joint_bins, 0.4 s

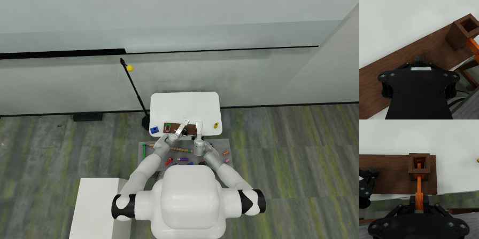R joints 11 12 -43 -82 58 29 -53, 434 -110 54, 55 -6 -83, -11 -99 0, 11. L joints -26 3 49 -45 -20 17 -2, 503 -27 24, 55 -40 -73, -59 -80 0, 0. Camera 37 14 1368, 38 0 -93, -4 -100 -2

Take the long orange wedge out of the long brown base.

122 130 127 121 127 126 125 0 128 128 129 128 128 128 127 8
